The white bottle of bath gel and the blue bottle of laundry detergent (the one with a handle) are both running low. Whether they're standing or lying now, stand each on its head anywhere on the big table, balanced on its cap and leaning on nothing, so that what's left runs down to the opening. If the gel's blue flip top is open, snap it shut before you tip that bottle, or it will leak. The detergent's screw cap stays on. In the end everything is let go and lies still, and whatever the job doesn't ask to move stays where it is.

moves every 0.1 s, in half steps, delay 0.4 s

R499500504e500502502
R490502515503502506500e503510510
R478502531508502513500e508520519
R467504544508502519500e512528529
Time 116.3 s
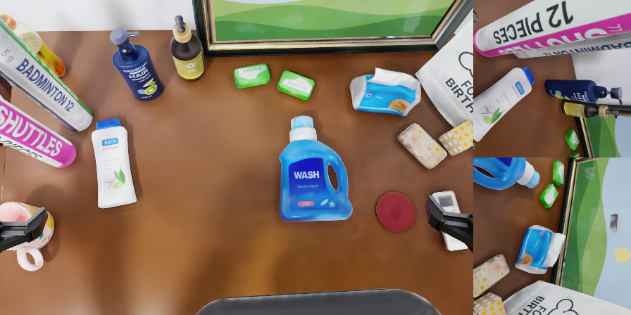C575 R600660280481557580597497525107e591630155 L410663277532559574592499461107e429633161

R457506558509504523500e517538542
R444504569509504527500e519544552
R433506575508502531500e520548562
R423506578504502532500e523548572
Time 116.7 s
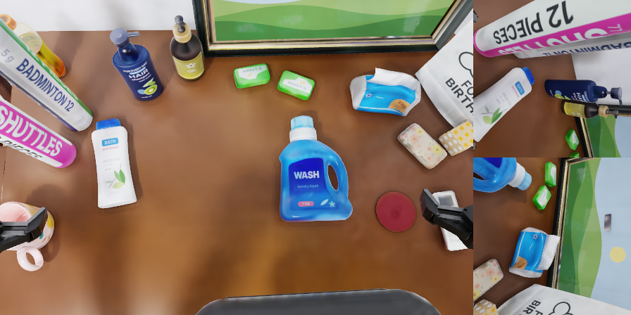C575 R597661284479553582597502524107e591633158 L410663277532559574592499461107e429633161

R413508579500500532500e524546582
R401508577496496531500e525544590
R396512571490496530500e526538595
R393516564485494524500e527532601
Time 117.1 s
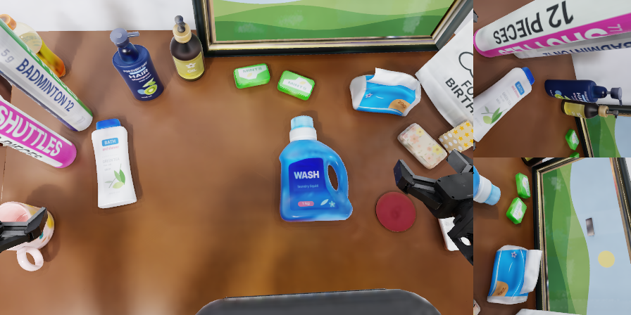C575 R585662298472544585596521520107e595641168 L410663277532559574592499461107e429633161

R394522552480490519500e527524603
R396526539475488513500e525516606
R407532528472488505500e525508604
R419538516469488498500e525498602
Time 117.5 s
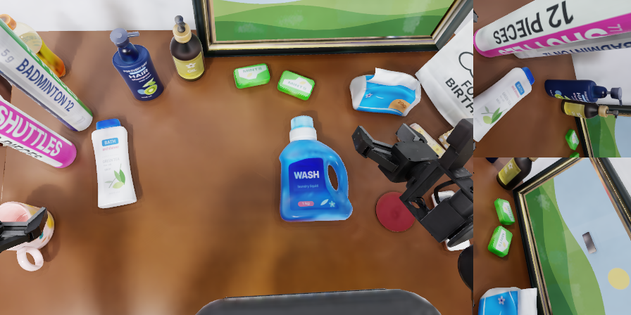C575 R566665312463542583589542519107e600649185 L410663277532559574592499461107e429633161

R436544506468488490500e526490597
R454546500470488484500e524484592
R473546493469490480500e523480586
R491546491471492477500e522474578
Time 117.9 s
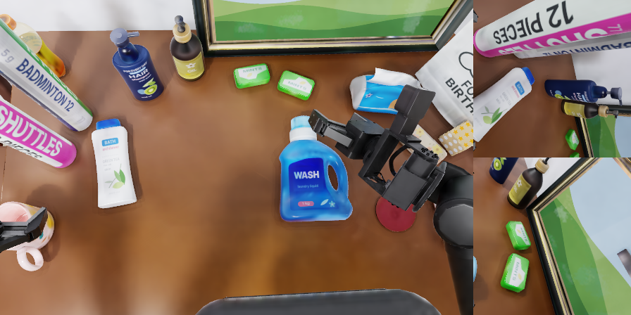C575 R546671319454553571584553515107e605652206 L410663277532559574592499461107e429633161

R509542491473494475500e521472568
R521538489477496475500e518472560
R527530493479496474500e516472550
R531526492481498476500e513474543
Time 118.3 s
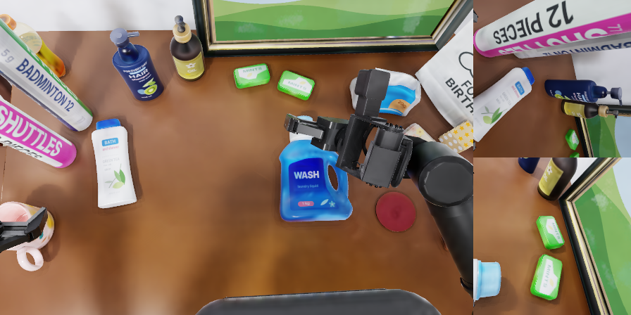C575 R538681317457573553588546509107e610649223 L410663277532559574592499461107e429633161

R530518496488498481500e512478533
R526512497490498487500e509484521
R518506500495500491500e506490513
R508502501e503496506
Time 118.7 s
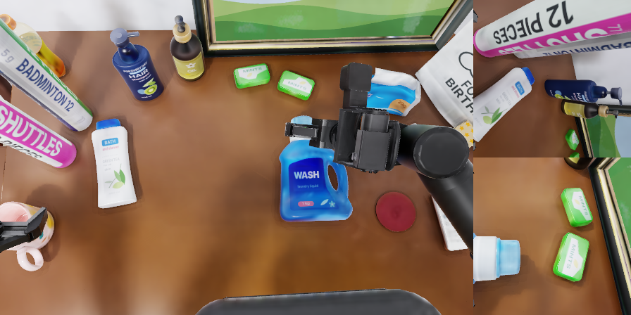C575 R542688315470588537595531504107e613644234 L410663277532559574592499461107e429633161

hold
hold
hold
hold
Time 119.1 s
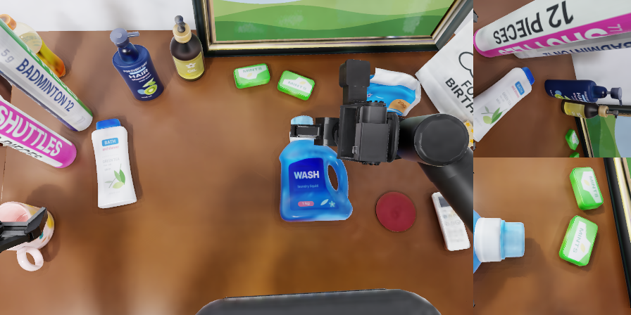C575 R546690314477592532597523503107e614641239 L410663277532559574592499461107e429633161

R498520502
R495540507500498502500
R489550507
R489546507
R491528505
R493522507
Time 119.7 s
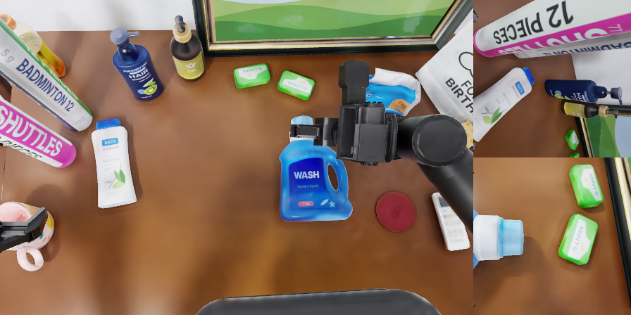C575 R546692315477592533597523504107e614641239 L410663277532559574592499461107e429633161

R491522509
R491524507
R495514507
R495512505
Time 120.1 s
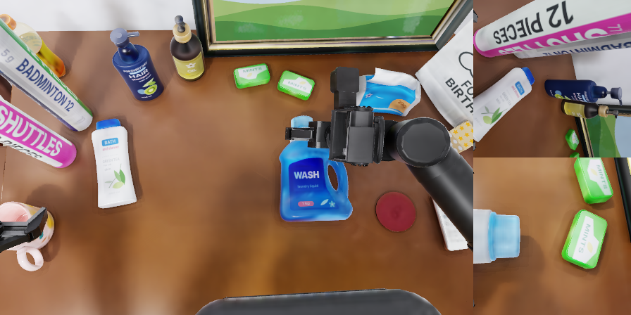C575 R545700316477592532597523504107e612643239 L410663277532559574592499461107e429633161

R495512505
R494512503
R495510505
R495508505
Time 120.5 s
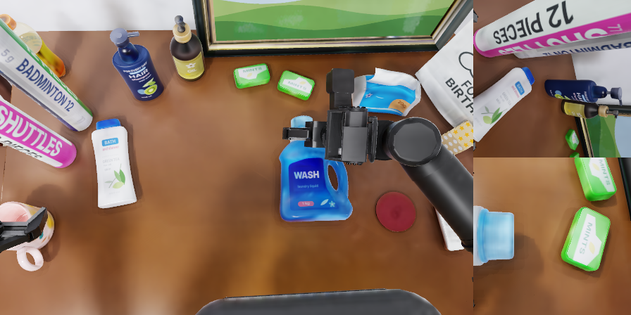C575 R544704317477592532597523504107e610643240 L410663277532559574592499461107e429633161

R495508505
R497510504
R496506502500500500460
R496502500500500500460
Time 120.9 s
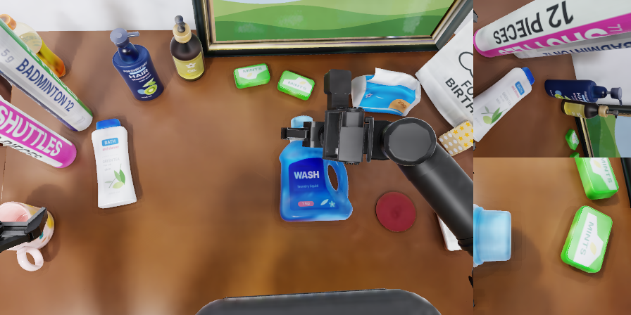C575 R543706318477592532597523504107e609644240 L410663277532559574592499461107e429633161

R496500502500500500460
R498500502500500500460
R498500500500500500460
R502502500500502500460
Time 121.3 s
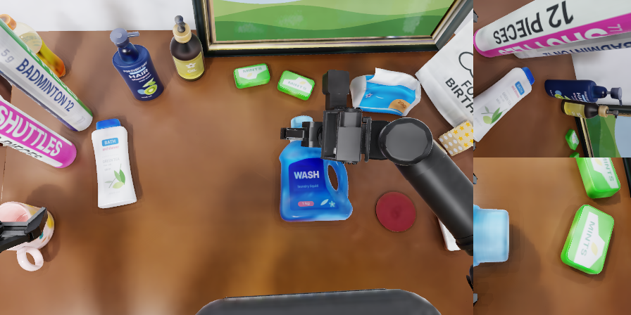C575 R543707319477592532597523504091e608644241 L410663277532559574592499461107e429633161

R502502500500502500460
R500502500500500500460
hold
hold
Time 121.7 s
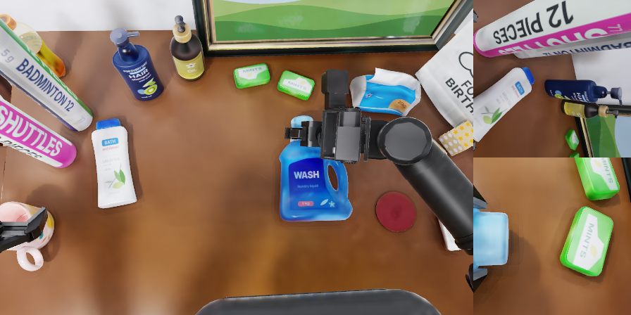C575 R542707319476592532597524504062e608644241 L410663277532559574592499461107e429633161

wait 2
R504484501508502501490
R506468501518504500490
R510444503530504500490
R511432507536506501490
R513428510538508501490
R513428510536508501490
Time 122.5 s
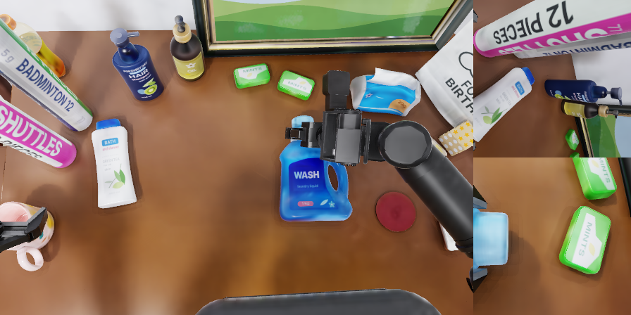C575 R543706319477591536597523503062e609644239 L410663277532559574592499461107e429633161

R514428512536508501490
R516430514538508499490
R516434512538510499490
R515438510536510499490
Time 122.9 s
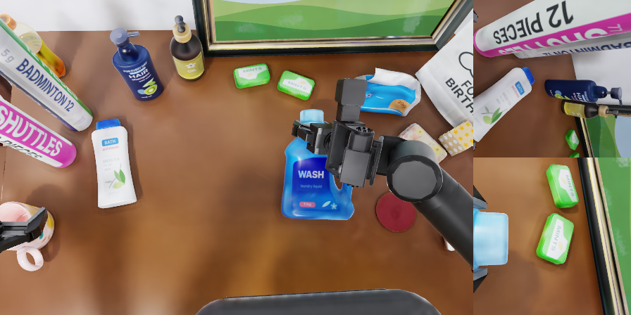C575 R546695320480579558598521504062e615644229 L410663277532559574592499461107e429633161

R513440506536510498490
R512442502536510496490
R510448497536510496490
R511452493536510496490
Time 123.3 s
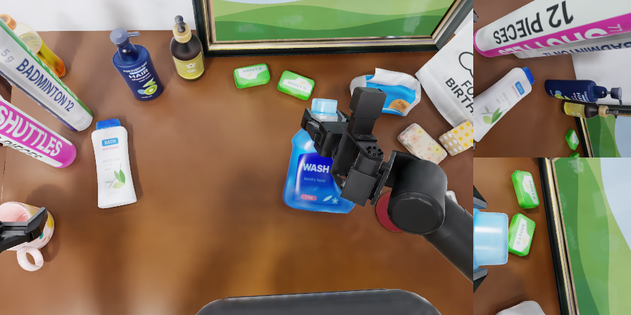C575 R550682323487561578598519502062e618643221 L410663277532559574592499461107e429633161

R506456487534512496490
R504460483534512496490
R501464476533512494490
R500468470533512494490
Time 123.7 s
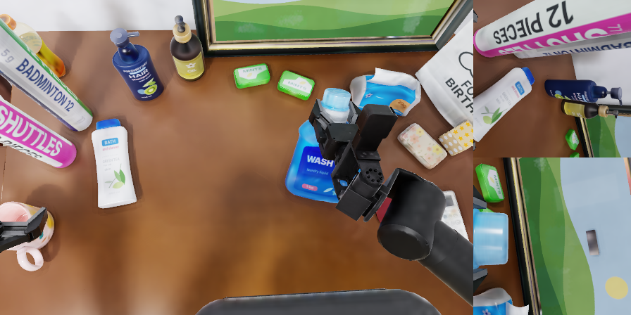C575 R553672324496539592599514499062e618644214 L410663277532559574592499461107e429633161

R493474461533512492490
R490478455533512492490
R486482449531512490490
R484486450529512490490
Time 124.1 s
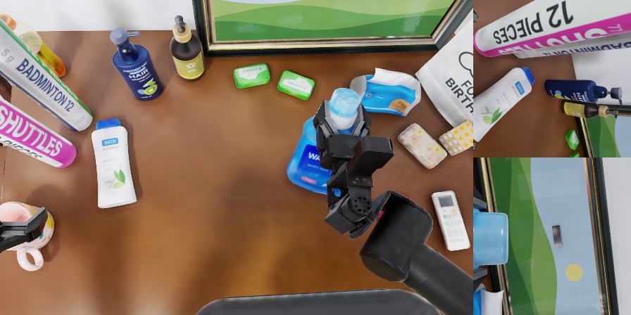C575 R555664320506515599599509493062e615646209 L410663277532559574592499461107e429633161

R486492469518508496490
R487494477516506496490
R485494474517506494490
R485496474515506494490
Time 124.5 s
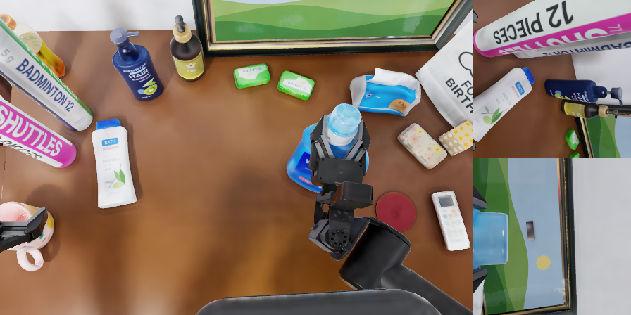C575 R553660310515491598599504485062e610649204 L410663277532559574592499461107e429633161

R490496481511506495490
R493498489506502497490
R493498493506502497490
R493498491508502497490e480506486
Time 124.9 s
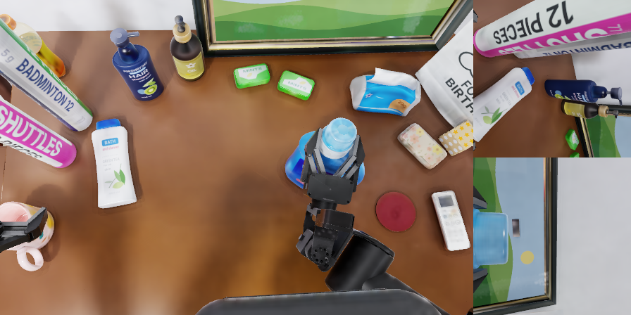C575 R551659304520477595598501480062e605652202 L410663277532559574592499461107e429633161

R495500493506502497490e478508485
R497502492504504500490
R497502492504504500490
R495502493504502498490
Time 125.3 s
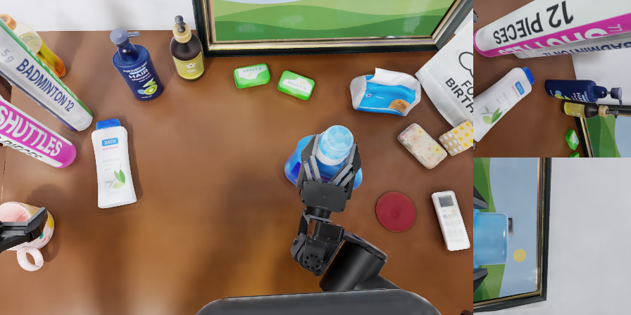C575 R549659301521471593597499478062e602653202 L410663277532559574592499461107e429633161

R495502493504502498490
R498502496e484504488
Re489502489
hold
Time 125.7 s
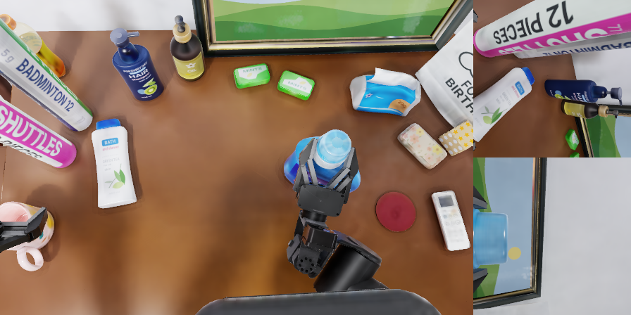C575 R548659299523467592597499475062e599654200 L410663277532559574592499461107e429633161

hold
hold
R500502502500500500540
R500502502500500500540
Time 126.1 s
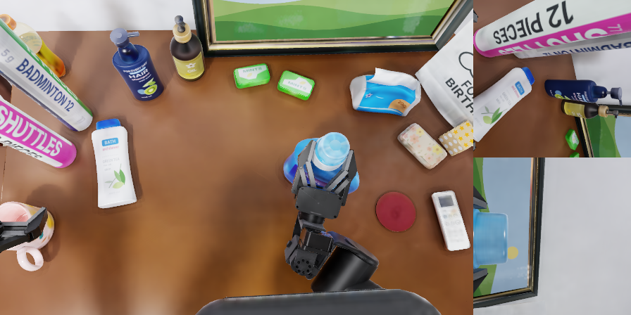C575 R548659298524465591597499474062e597654198 L410663277532559574592499461107e429633161

R500500500500500500540
R498496500500500500523
R500496500500500500508
R500498500
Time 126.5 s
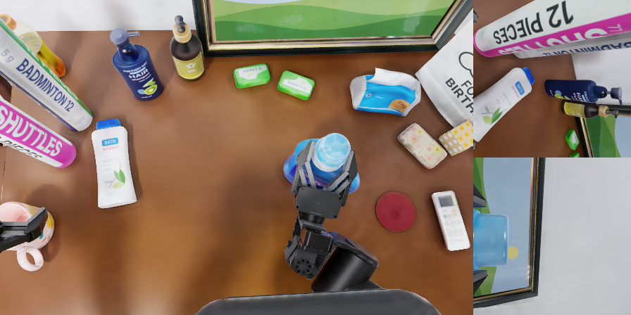C575 R548659298524466591597499474075e597654198 L410663277532559574592499461107e429633161

hold
hold
hold
hold
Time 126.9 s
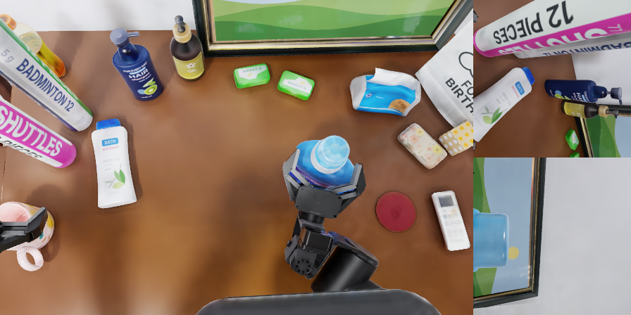C575 R548659298523466591597498474107e597654198 L410663277532559574592499461107e429633161

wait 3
R500502498500496500500e508496501
R501510494498484498500e528488500
R504518487494472497500e557476501
R509524475490460497500e581460502
R512524464487452496500e595446504
R521524455485448496500e602432507
R528516446485448496500e600420514
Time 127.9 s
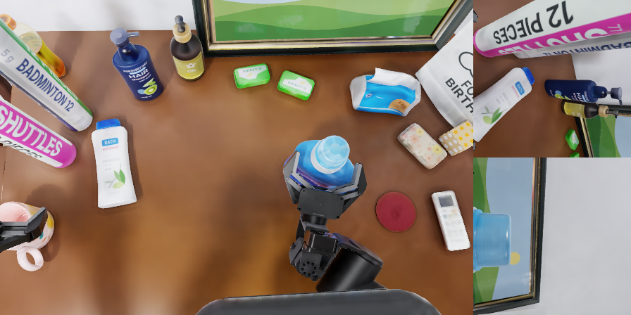C575 R548660298516467593598498482107e601652199 L410663277532559574592499461107e429633161

R535508441483450496500e595410518
R537500443484454498500e585406522
R540492449484460498500e569410524
R537488457486468498500e555418521
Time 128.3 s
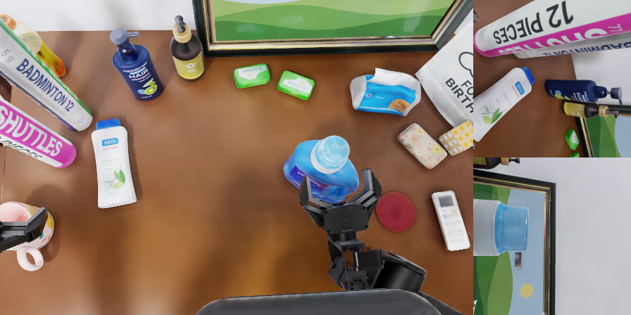C575 R551664290483476595599496517107e619641200 L410663277532559574592499461107e429633161

R530486468490476499500e539436519
R518490480494486499500e522462511
R507496491e509484505
R502498498
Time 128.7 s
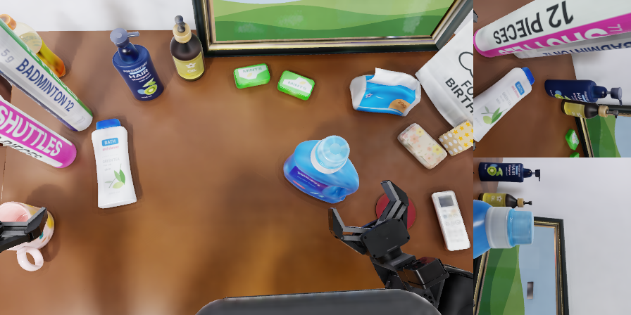C575 R558664280454486588589499546107e635624204 L410663277532559574592499461107e429633161

hold
hold
hold
R500502500e500502500
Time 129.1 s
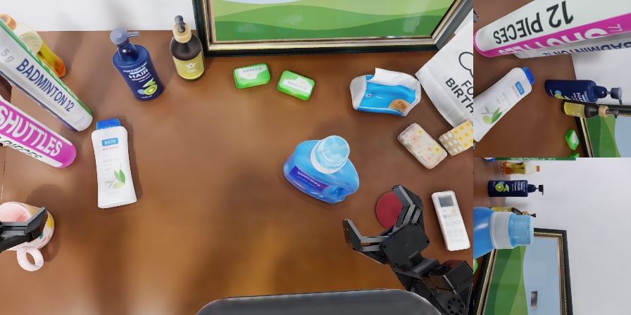C575 R561663276446490584584500554107e640616206 L410663277532559574592499461107e429633161

R498512502500494498500e498504502
R497526506498490498500e497510504
R499538510496486497500e493516505
R500546512496482497500e491518507
R502550514495480495500e491520509
R502550514495480495500e489522511
R508548513496478497500e488522514
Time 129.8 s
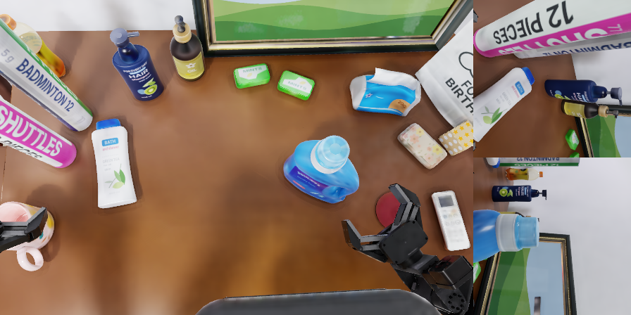C575 R560666277442492581581500559107e639618207 L410663277532559574592499461107e429633161

R510546513496478499500e486524518
R512542515498478496500e486524518
R514536512500478496500e486522518
R516530512500482498500e486520518
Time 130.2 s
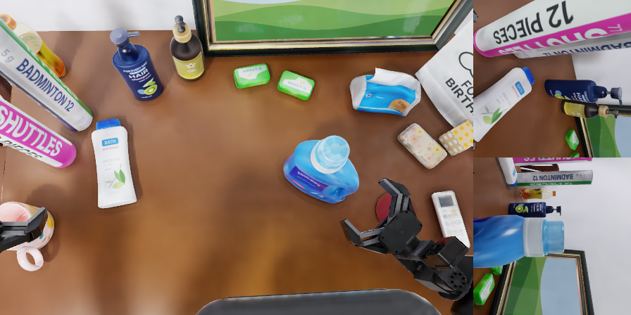C575 R560676279429497571571501571107e637622209 L410663277532559574592499461107e429633161

R515526510500484498500e488518518
R513518506502486498500e490516515
R511512507502490500500e492512513
R505508505500494500500e493508509
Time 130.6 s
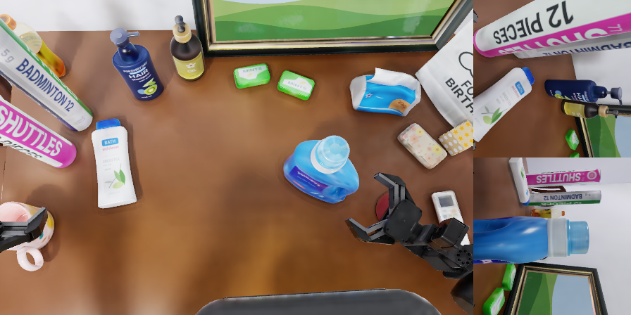C575 R563684281419500558558501581107e635626212 L410663277532559574592499461107e429633161

R500504502e496504502
hold
hold
hold
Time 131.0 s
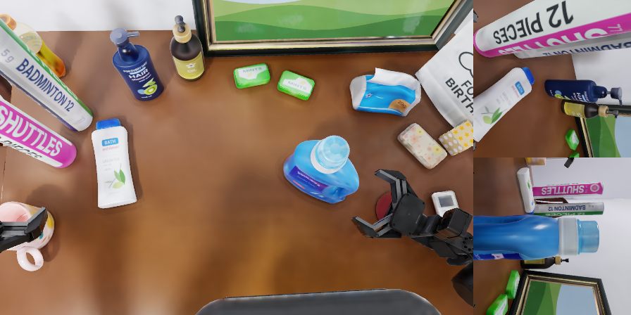C575 R565687282414500550550501586107e633628215 L410663277532559574592499461107e429633161

hold
R483502508
R468502516
R461496523
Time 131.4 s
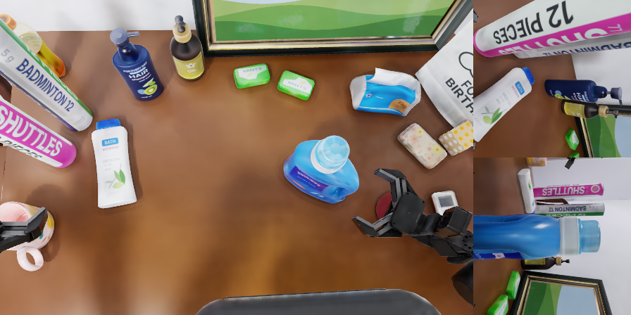C575 R565687282413500550550500587107e633629215 L410663277532559574592499461107e429633161

R461496525
R463496523
R465494523
R465494523
R465494523
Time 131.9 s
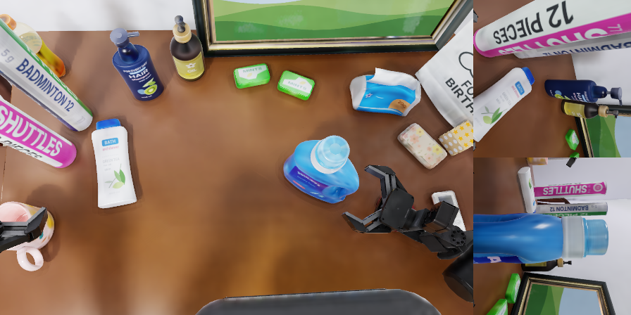C575 R560688285413501550550501587107e632630216 L410663277532559574592499461107e429633161

R467496522
R469496522
R479494513502500502460
R493494505502500502460
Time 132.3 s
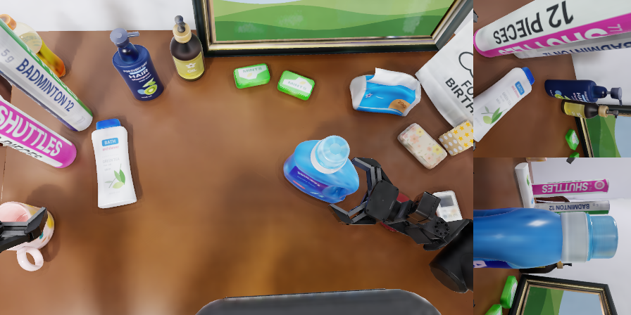C575 R553688289413501550550501587107e630632218 L410663277532559574592499461107e429633161

R498496502502500500460
R498498502502500500460
R498498502500500500460
R498498502500500500460
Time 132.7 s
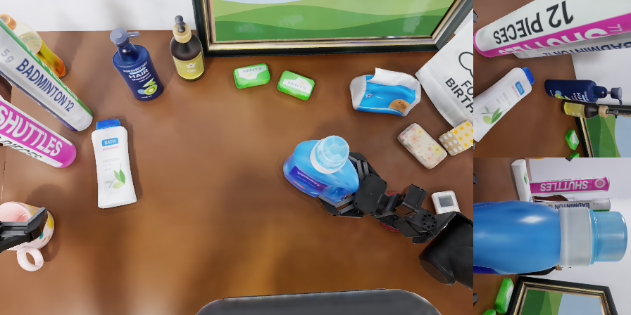C575 R548688292413500550550501587091e628634220 L410663277532559574592499461107e429633161

R500498502500500500460
R500476502
R500456502
R500428500
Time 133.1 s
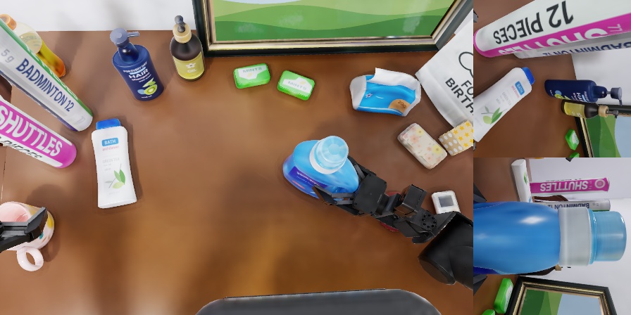C575 R548688292413500550550500587068e628634220 L410663277532559574592499461107e429633161

R496410502504500503490
R496414502505500505490
R497422504505500505490
R497450504
